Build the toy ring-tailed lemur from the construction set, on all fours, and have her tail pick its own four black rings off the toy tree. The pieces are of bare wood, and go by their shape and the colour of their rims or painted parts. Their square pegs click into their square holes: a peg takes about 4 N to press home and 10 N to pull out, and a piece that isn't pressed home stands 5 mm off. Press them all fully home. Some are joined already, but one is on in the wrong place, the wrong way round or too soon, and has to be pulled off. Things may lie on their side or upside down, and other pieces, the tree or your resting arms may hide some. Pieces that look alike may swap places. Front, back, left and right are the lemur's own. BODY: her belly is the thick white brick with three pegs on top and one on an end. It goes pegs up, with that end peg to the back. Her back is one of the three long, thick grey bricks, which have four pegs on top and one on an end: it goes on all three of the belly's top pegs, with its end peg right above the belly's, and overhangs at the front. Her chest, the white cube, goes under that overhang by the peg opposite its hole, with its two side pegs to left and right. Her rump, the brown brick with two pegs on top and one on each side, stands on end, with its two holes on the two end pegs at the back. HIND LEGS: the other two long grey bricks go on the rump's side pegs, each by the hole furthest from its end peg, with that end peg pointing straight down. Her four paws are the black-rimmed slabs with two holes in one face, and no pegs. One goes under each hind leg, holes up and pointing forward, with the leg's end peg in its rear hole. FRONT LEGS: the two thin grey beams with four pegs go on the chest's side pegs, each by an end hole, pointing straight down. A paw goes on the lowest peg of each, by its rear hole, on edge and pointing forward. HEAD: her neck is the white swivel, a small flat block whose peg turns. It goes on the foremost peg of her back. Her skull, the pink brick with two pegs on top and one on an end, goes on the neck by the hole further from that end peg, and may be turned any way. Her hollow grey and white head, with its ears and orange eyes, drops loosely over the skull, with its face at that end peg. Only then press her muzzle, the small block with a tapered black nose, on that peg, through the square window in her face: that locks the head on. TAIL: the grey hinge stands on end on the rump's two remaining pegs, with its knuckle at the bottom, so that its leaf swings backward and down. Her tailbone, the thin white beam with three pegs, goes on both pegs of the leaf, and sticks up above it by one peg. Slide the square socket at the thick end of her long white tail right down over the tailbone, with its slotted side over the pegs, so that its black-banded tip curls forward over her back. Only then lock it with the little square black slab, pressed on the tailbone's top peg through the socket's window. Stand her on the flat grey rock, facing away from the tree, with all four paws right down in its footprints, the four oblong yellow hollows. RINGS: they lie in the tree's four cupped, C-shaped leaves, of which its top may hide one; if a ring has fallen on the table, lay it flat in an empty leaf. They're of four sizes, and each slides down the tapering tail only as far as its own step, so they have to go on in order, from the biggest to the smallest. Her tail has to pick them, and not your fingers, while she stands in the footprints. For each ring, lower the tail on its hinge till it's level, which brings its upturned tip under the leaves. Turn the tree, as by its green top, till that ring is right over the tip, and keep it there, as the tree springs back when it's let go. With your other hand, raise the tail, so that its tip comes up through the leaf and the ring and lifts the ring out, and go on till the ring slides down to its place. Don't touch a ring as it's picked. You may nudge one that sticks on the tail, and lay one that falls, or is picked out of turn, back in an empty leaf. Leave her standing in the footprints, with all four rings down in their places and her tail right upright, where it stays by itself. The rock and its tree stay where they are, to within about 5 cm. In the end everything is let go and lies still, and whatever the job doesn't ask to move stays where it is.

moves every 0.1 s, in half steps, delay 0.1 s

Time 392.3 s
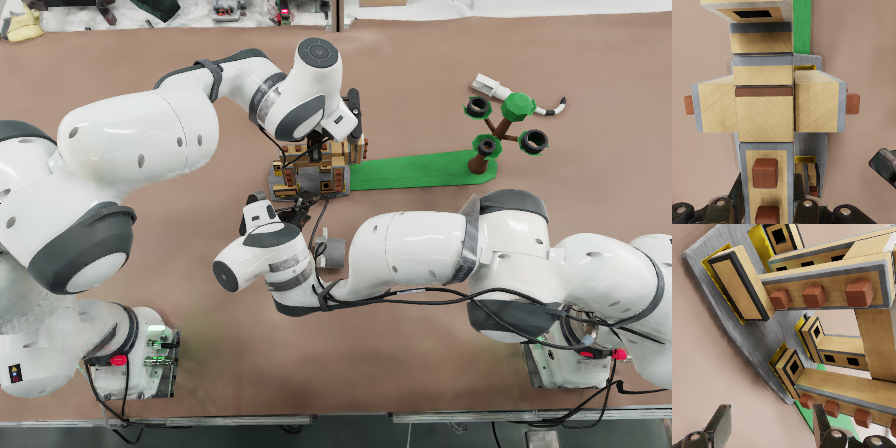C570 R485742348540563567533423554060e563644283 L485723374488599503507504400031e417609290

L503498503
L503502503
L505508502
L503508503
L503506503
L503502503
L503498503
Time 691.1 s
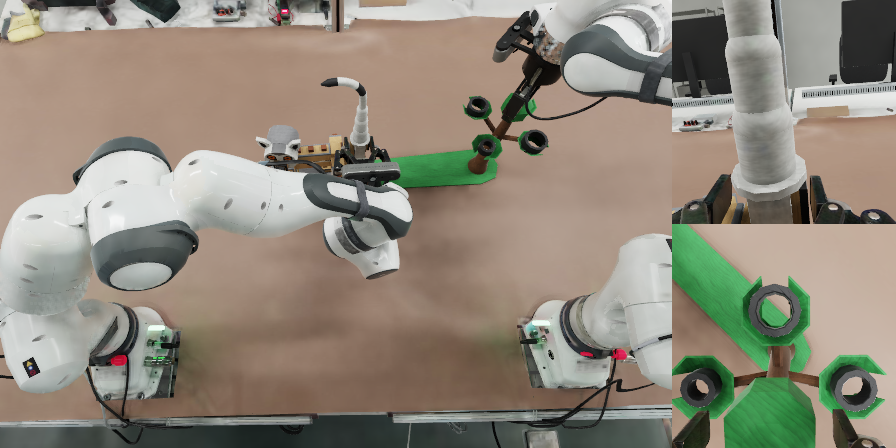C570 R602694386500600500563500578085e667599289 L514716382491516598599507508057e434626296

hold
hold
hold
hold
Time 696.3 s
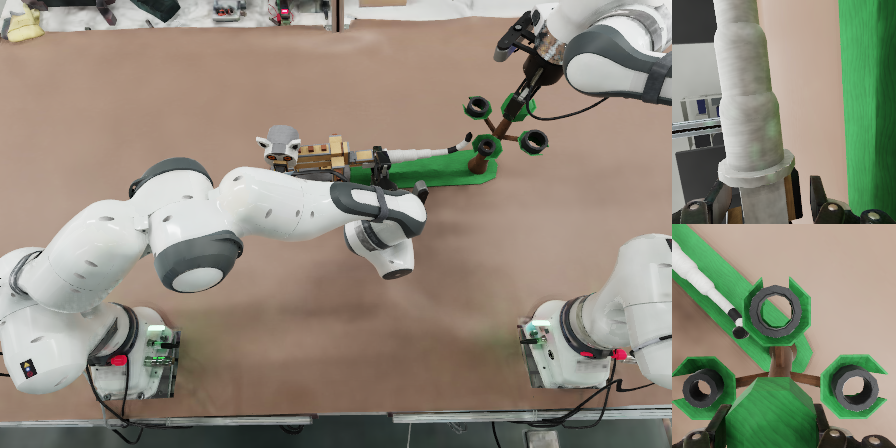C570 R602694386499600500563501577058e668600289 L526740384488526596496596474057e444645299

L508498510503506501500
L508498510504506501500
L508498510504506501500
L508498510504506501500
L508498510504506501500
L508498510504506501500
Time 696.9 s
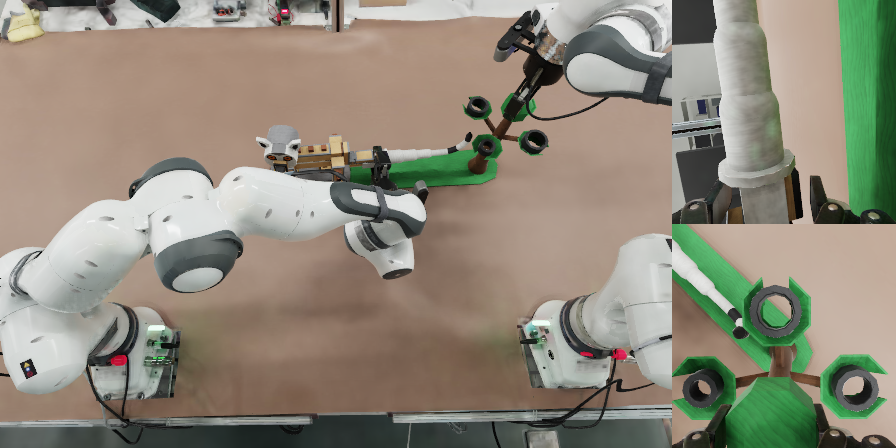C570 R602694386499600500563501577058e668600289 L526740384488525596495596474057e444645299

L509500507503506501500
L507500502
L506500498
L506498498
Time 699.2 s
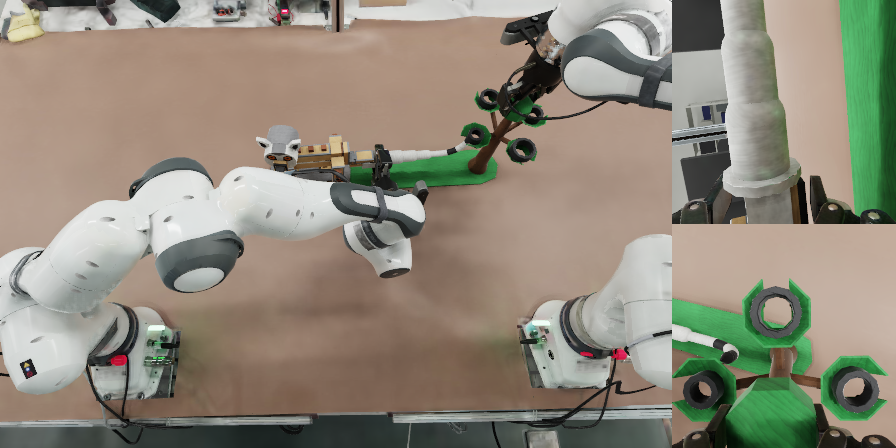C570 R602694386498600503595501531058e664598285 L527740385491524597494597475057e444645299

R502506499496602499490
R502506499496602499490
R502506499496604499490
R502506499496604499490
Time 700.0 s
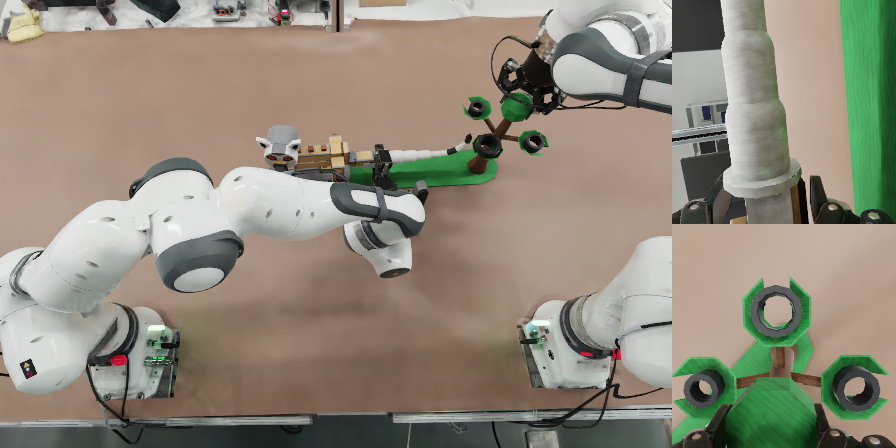C570 R602694386500600503574502432058e656595282 L527740385491524597494597475057e444645299

R502506499498602501490
R502506499498596501490
R502506499497588499490
R502506499497570499490
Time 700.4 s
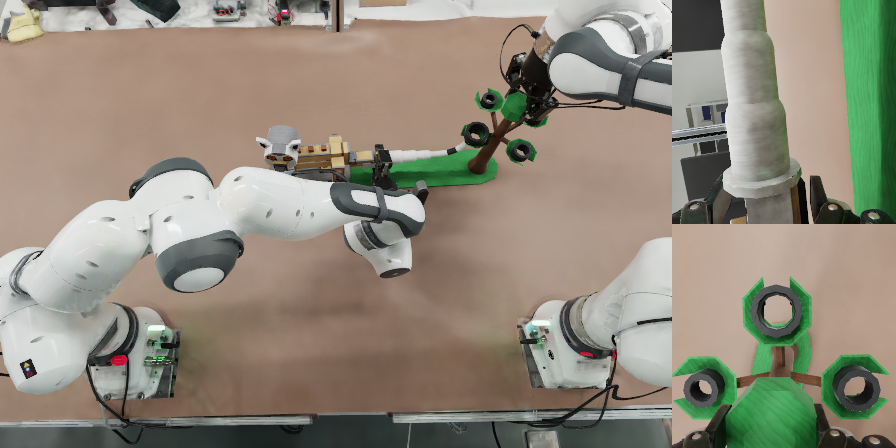C570 R602694386501600503531502405058e653594281 L527740385491524597494597475057e444645299

R502506499496554499490
R502506499496534499490
R502506499497518499490
R504506499497510497490
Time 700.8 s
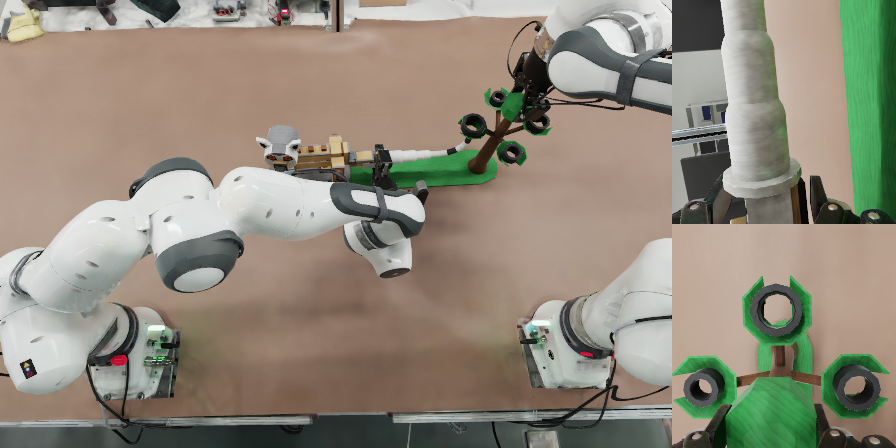C570 R602694386500600502506502400058e652594280 L527740385491524597494597475057e444645299

R504506499497506497490
R504506499497506497490
R504506499497504497490
R504506499497504497490
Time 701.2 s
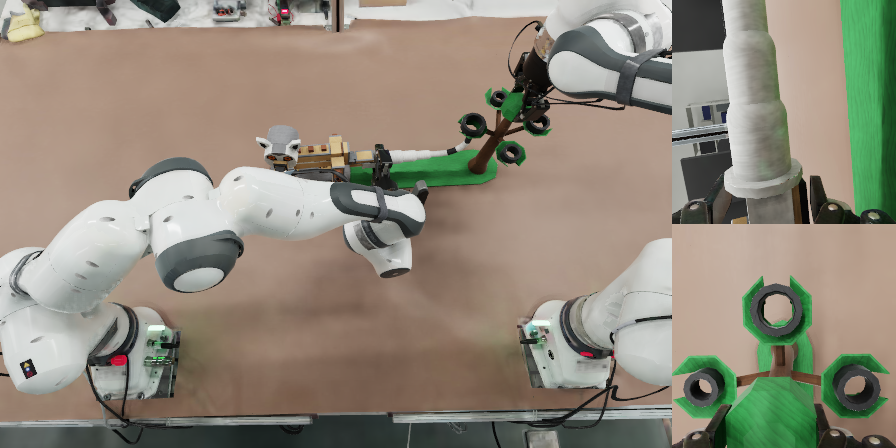C570 R602694386500600502504502400058e652594280 L527739385491524597494597475057e444645299

R504506499497504497490
R504506499497504497490 L499498498501498496500
R504506499497504497490 L499496498501498491500
R504506499497504497490 L500490500501496485500
R504506499 L500486500502494482500
R504506499 L499484498503494480500
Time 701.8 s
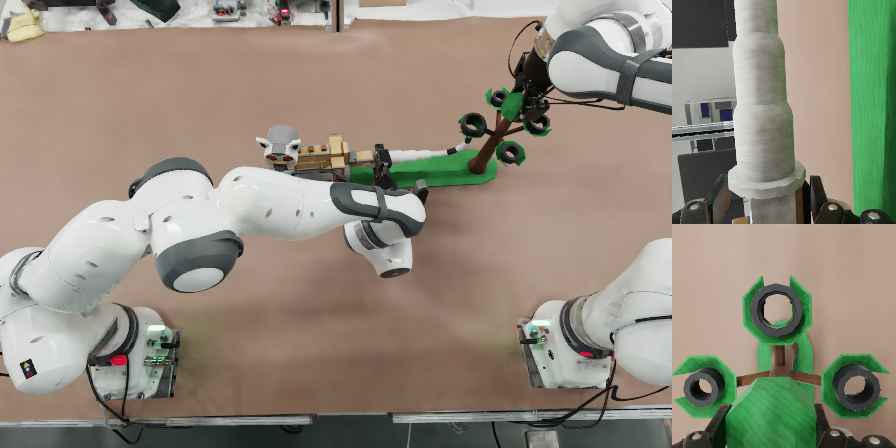C570 R602694386500600502504502400058e652594280 L527739385491524597500597476057e444645299

R504506499 L499482498504494477500
R504506499 L497482497504492475500
R504506499 L497478497506492475500
R504506499 L494472496507490474500
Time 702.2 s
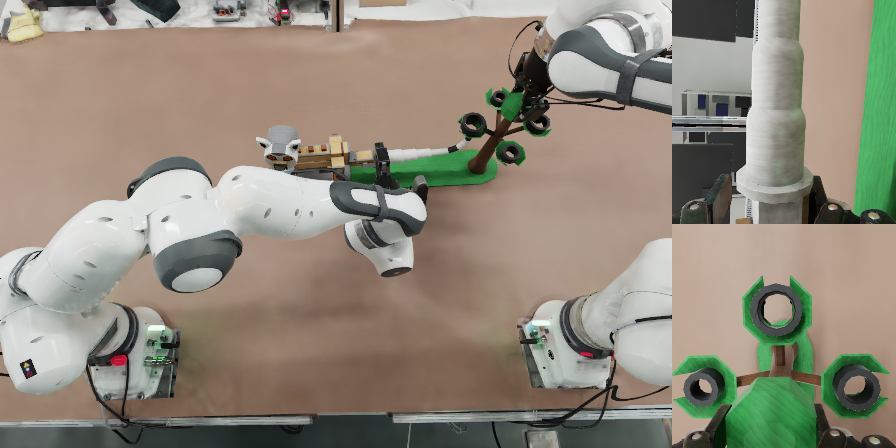C570 R602694386500600502503502400058e652594280 L528738386492524597512596477057e443644299

R504506499 L492470496507490472500
R504506499 L490468495506490470500
R504506499 L488468496505490468500
R504506499 L483458494508486457500
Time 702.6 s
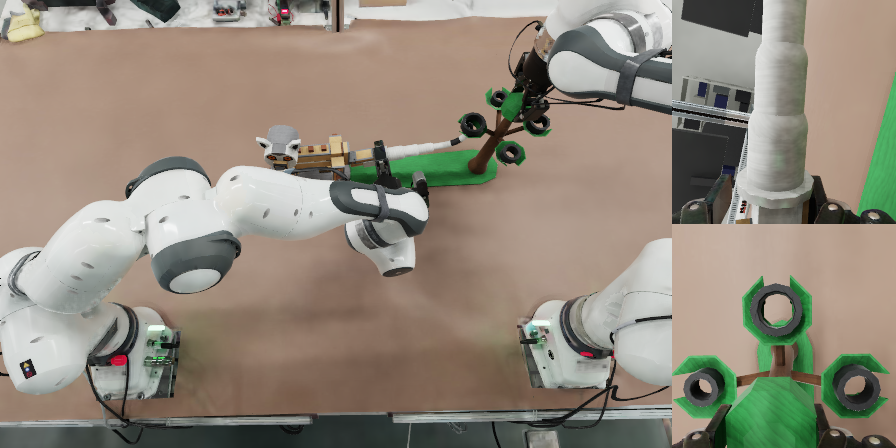C570 R602694386500600502503502400058e652594280 L529735386493523597528594480057e443643298

R504506499 L478452491510482445500
R504506499 L469450490511482436500
R504506499 L462452488510482435500
R504506499497492497490 L457454486510482435500
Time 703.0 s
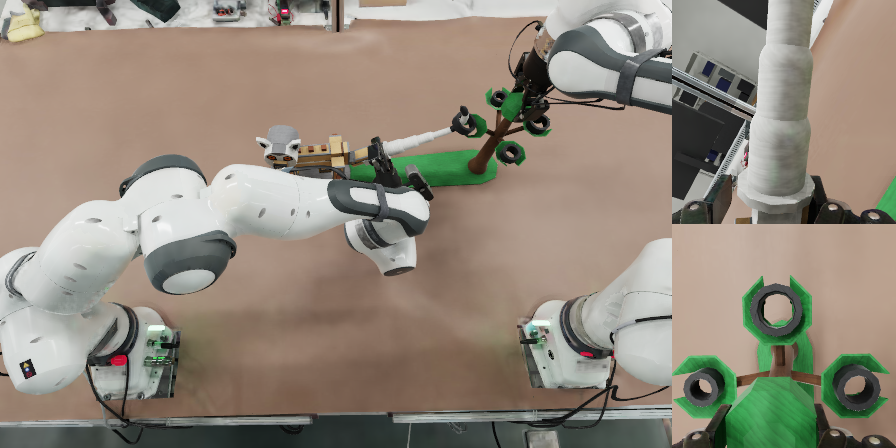C570 R602694386500600502503502400058e652594280 L528729386493521597556582486057e442640298

R504506499497484497490 L452456486510482435500
R504506499497460497490 L448460485510482435500
R504506499497442497490 L445462484508482435500
R504506499497422497490 L443468485508482440500
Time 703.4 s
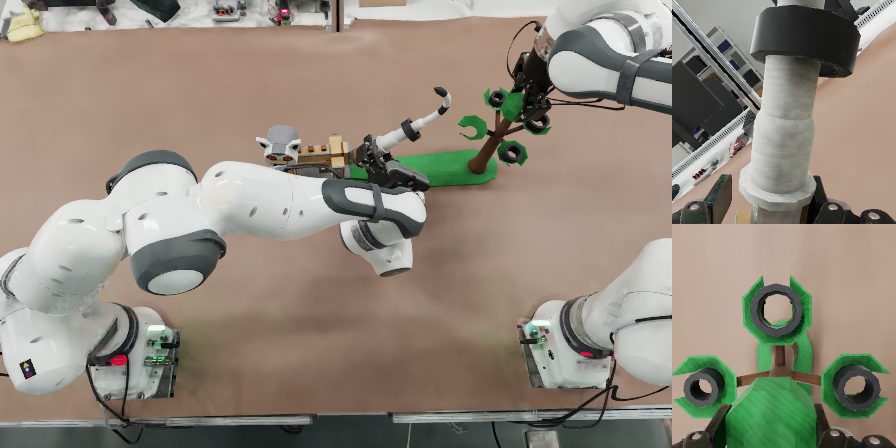C570 R602694386500600502513502401058e652594280 L525723385494518598582557495057e440635297

R504506499497410497490 L443472485505482445500
R504506499499404496490 L448480487503486456500
R504506499499400496490 L455486487501488468500
R504506499501398496490 L462492488498490482500
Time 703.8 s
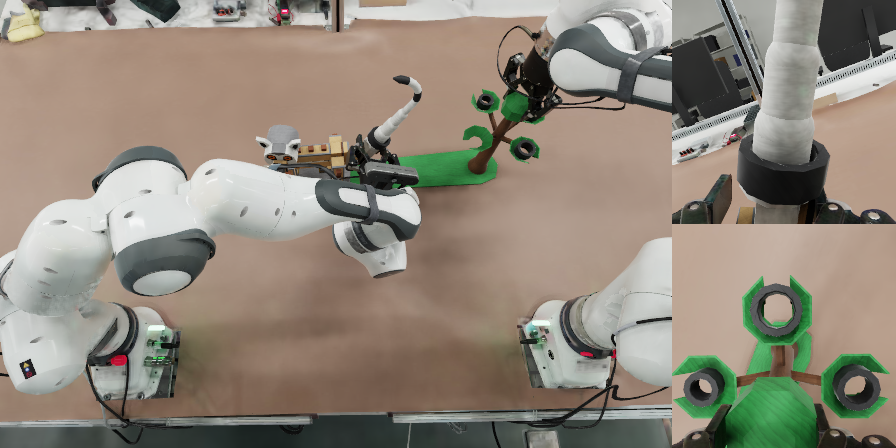C570 R601694386499600502553502415058e653594281 L521719384494515599595531501057e438631296

R504506499501398496490 L467498491497490492500
R502506499501398496490 L471500491497492497500
R503506501501396497490 L474502493496492499500
R503506501501396497490 L474504493496492499500
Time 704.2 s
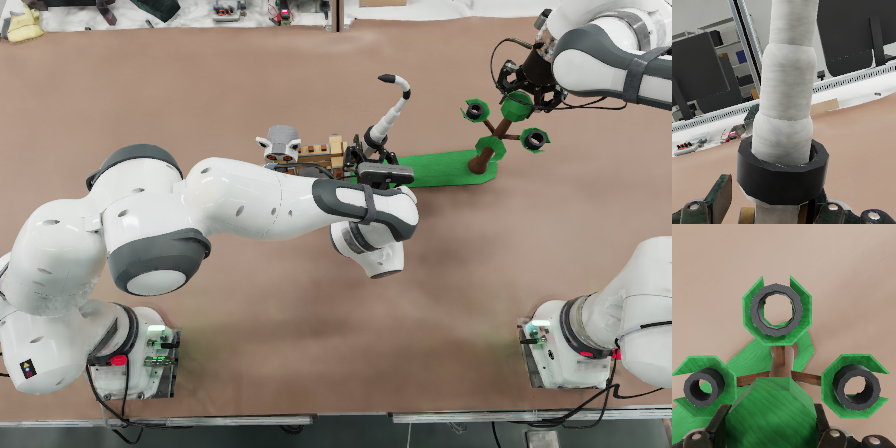C570 R602694386499600501588502452058e656595282 L520718384494515599597525502057e437630295

R503506501501396497490 L474502493496492499500
R503506501501396497490 L474502493496492501500
R503506501501396497490 L474502493496492501500
R502506499501396497490 L474502493496492501500
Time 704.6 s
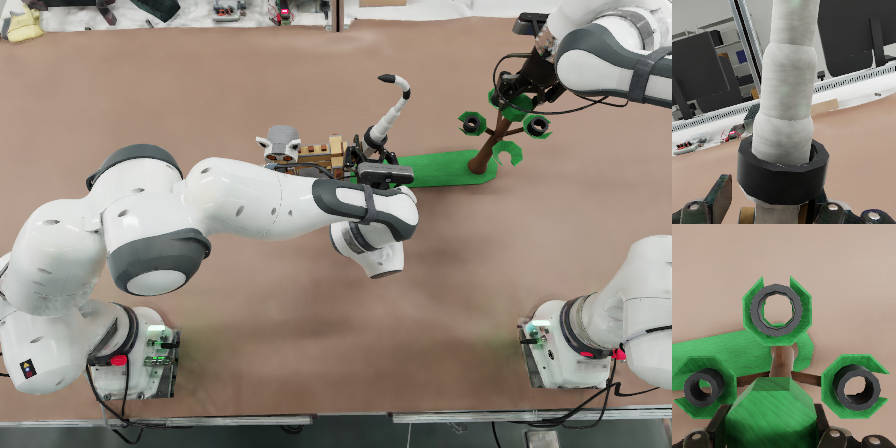C570 R602694386498600501600502501058e660596284 L520718384494515599597525502057e437630295

R502506499502396499490 L474504493496492501500
R500506500502404499490 L474504493496492501500
R500506500502410499490 L474504493496492501500
R500506500502428499490 L474504493496492501500
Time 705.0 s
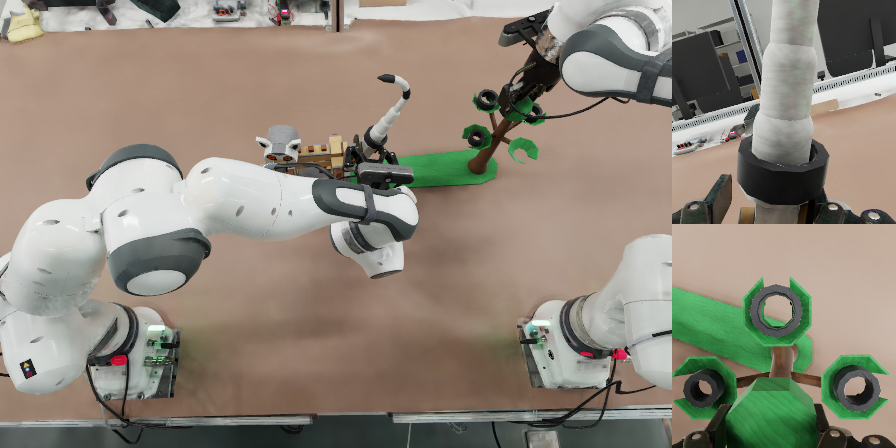C570 R602694386498600501587502548058e664598286 L520718384494515599597525502057e437630295

R500506500501442497490 L474504493496492501500
R500506500501462497490 L476504494496494501500
R500506500499476498490 L482502498496496501500
R500506500499484498490 L489502500
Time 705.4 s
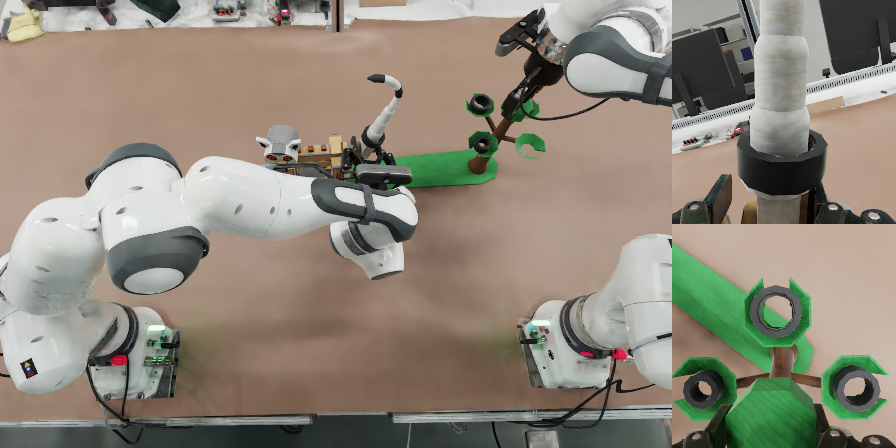C570 R602694386497600501573502568058e667599287 L518718383492516598597525504057e436629296

R500506500499488498490 L492502501
R500506500499490498490 L494502500
R500506500499490498490 L496502499
R500506500499490498490 L496504499
R500506500499490498490 L496504499
R500506500499490498490 L496504499
R500506500499490498490 L496504499
R500506500499490498490 L496504499
R500506500499490498490 L496502501
R500506500499490498490
R500506500499490498490
R500506500499490498490
R500506500499490498490 L501504502498500507500
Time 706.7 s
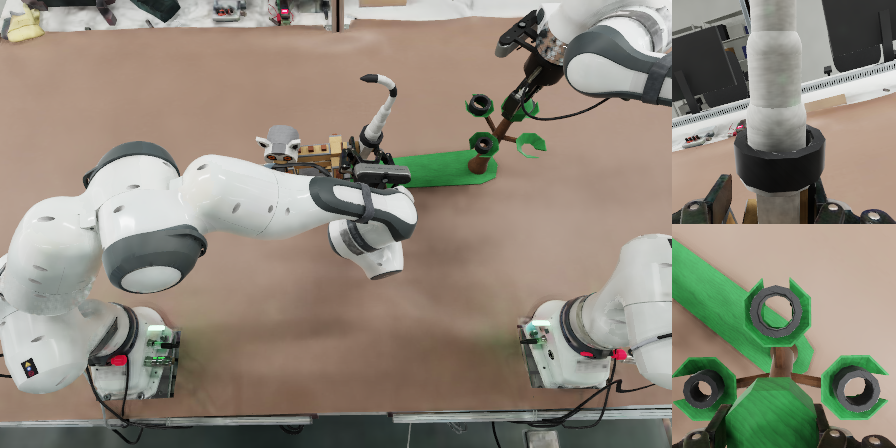C570 R602694386497600501572502570058e667599288 L517718382491516598597525505057e436629296

R500506500499490498490 L505506502497502514500
R500506500499490498490 L512512504495504527500
R500506500499490498490 L521518505493506539500
R500506500499490498490 L531526508491508550500
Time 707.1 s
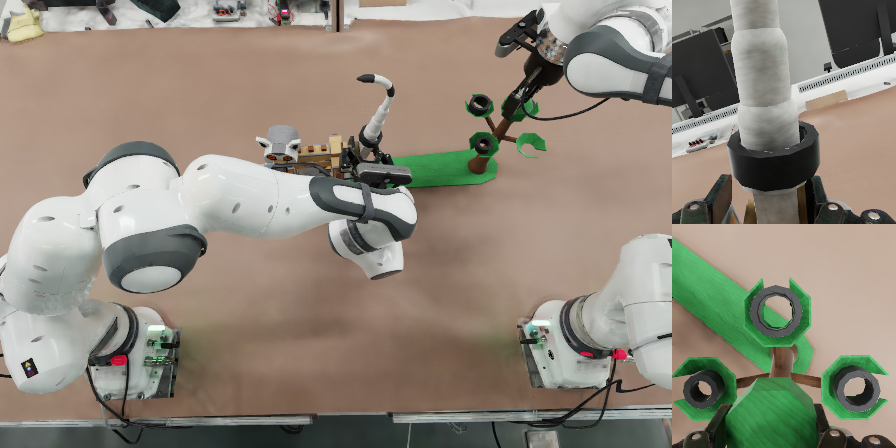C570 R602694386497600501572502570058e667599288 L517718382491517598595532504057e436629296

R500506500499490498490 L540532511490512559500
R500506500499490498490 L547540513490512561500
R500506500499490498490 L555544516490514561500
R500506500499490498490 L558546519490514561500
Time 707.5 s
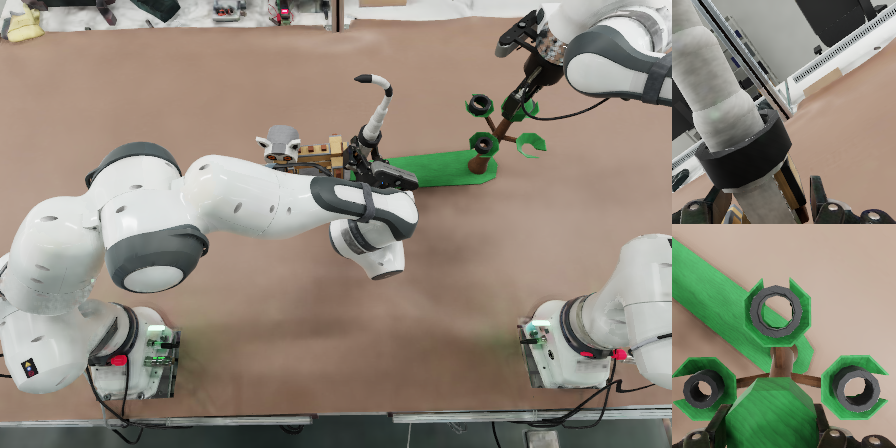C570 R602694386497600501572502570058e667599288 L518721382490519598581559497057e436630296

R500506500499492498490 L563544520491516563500
R500506500499492498490 L560546519493516562500
R500506500499492498490 L556550518493518562500
R500506500499492498490 L551554518493518562500
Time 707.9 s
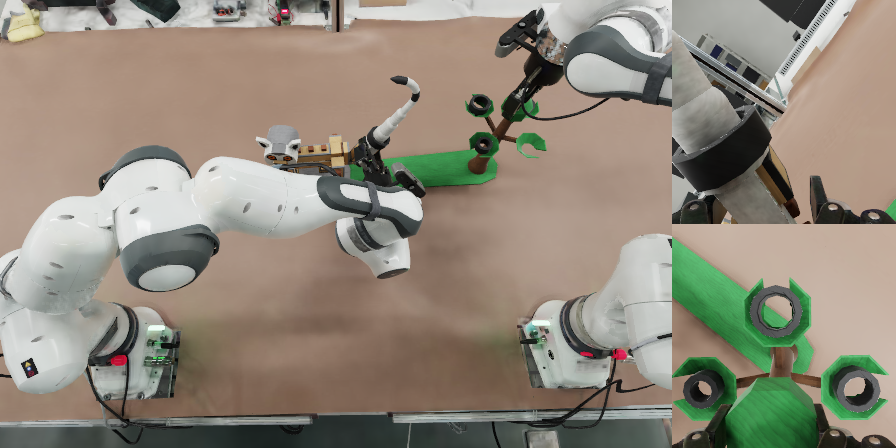C570 R602694386497600500572502570058e667599288 L521725383489522597557581488057e439634298

R500506500499492498490 L545558518492518560500
R500506500499492498490 L538562518494518560500
R500506500499492498490 L532564518494520560500
R500506500499492498490 L525564516495518557500
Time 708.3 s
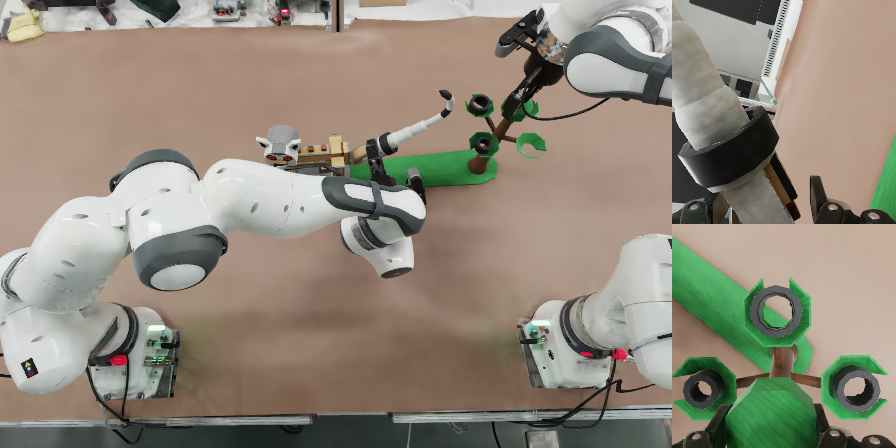C570 R602694386497600500572502570058e667599288 L524730383489525596528594479057e440637298

R500506500499492498490 L521562518496518553500
R500506500499482498490 L517552517500514540500
R500506500499474498490 L513546519501510532500
R500506500499454498490 L513534519503506520500
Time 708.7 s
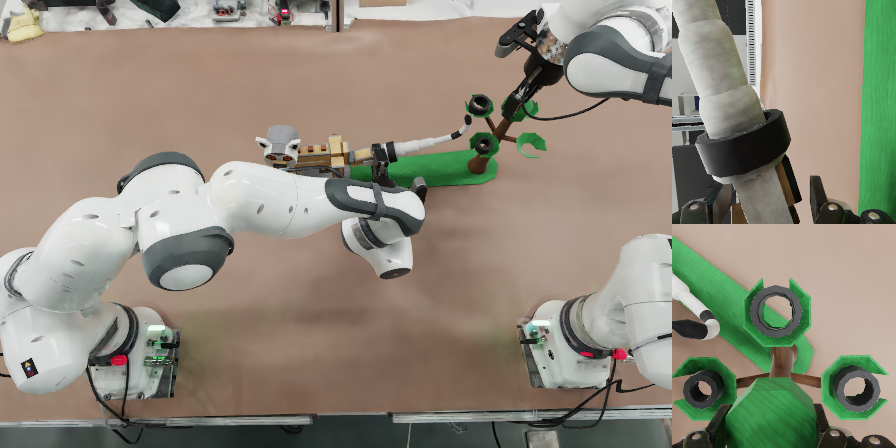C570 R602694386497600500570502571058e668599288 L525736383490527596502596474057e442640299

R500506500501438497490 L511526519505504513500
R500506500501420497490 L511520519506504506500
R500506500501408497490 L511518517506502504500
R500506500499408498490 L511516517508502504500
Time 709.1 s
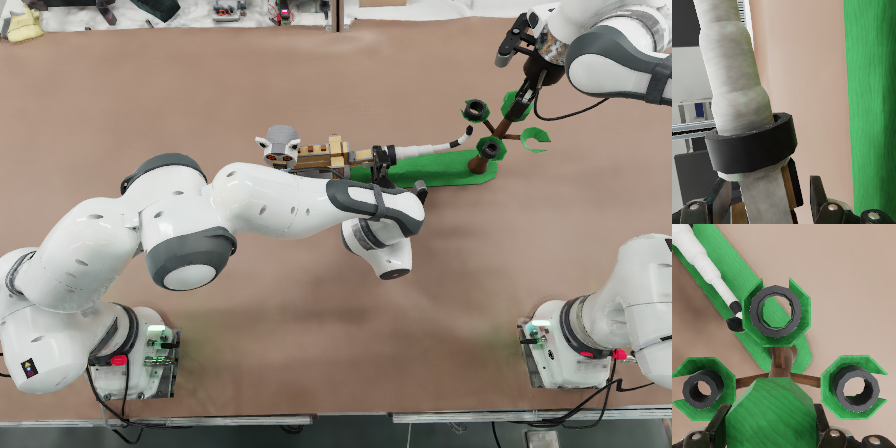C570 R602694386498600500547501588059e670601289 L525738383490527596496596473057e442641299

R499506498500414500490 L511514517508502504500
R499506498500430500490 L511514519508502504500
R499506498498444501490 L511512519507502502500
R499506498498462501490 L511510519507502502500
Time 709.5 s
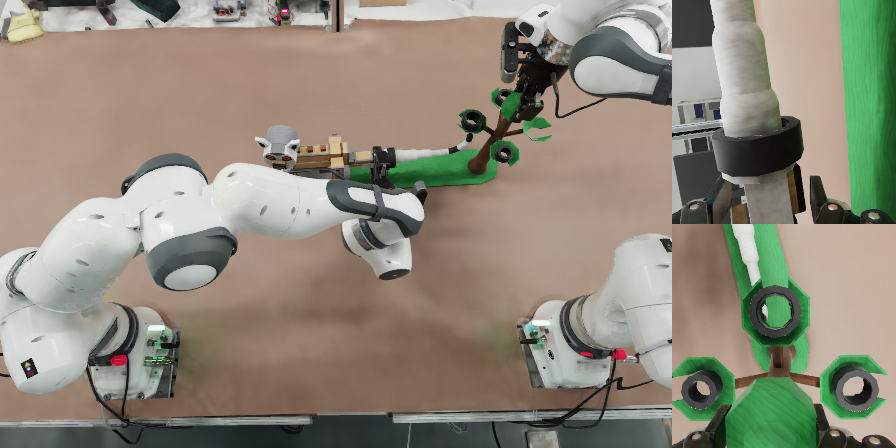C570 R602694386498600500511500599058e675604292 L525738383490527596496596472057e442642299

R500506500497476499490 L511508517507502502500
R499506498497484499490 L511508517508502504500
R499506498497488499490 L511508517508502504500
R499506498497490499490 L511508517508502504500
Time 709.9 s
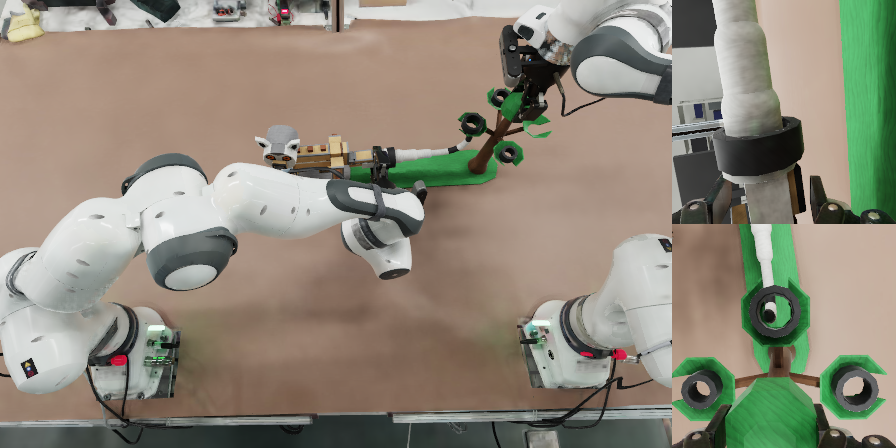C570 R602694386498600500502500600058e676605293 L525739383490527596496596472057e442642299

R499506498497490499490 L511508517507502502500
R499506498497490499490 L511508517507502502500
R499506498497490499490 L511508517507502502500
R499506498497474499490 L511508517507502502500
R499506498497458499490 L511508517507502502500
R499506498498464501490 L511508517507502502500
R499506498498476501490 L511508517507502502500
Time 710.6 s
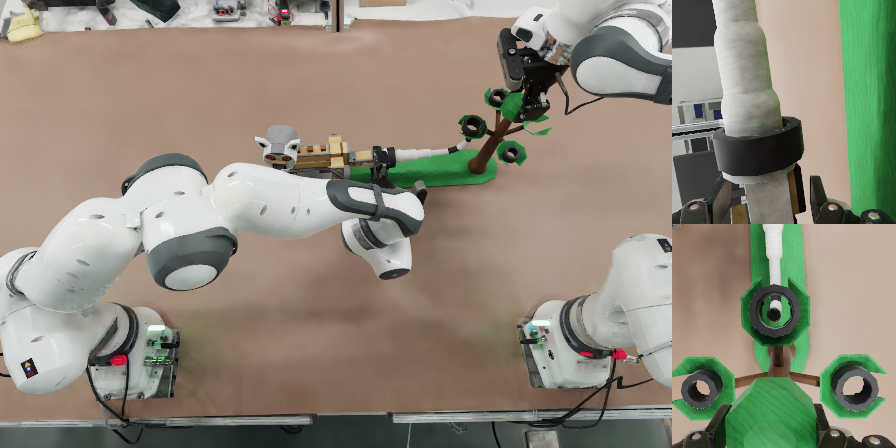C570 R602694386499600500491500600058e677606294 L525739383490527596496596472057e442642299

R499506498498486501490 L511508517507502502500
R499506498498490501490 L511508517507502502500
R499506498498492501490 L511508517507502502500
R499506498498494501490 L511508517507502502500
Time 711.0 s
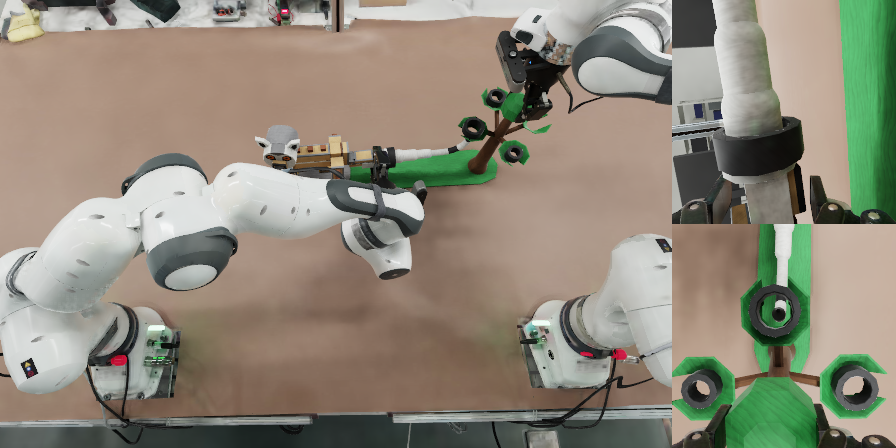C570 R602694386499600500486500599058e679607295 L525739383490527596496596472057e442642299

R499506498 L511508517507502502500
R499506498 L511508517507502502500
R499506498 L511506517508500497500
R499506498498494501490 L512502517508500493500
R499506498 L512498517510498486500
R499506498 L512494517510496481500
R499506498 L512490517511494477500
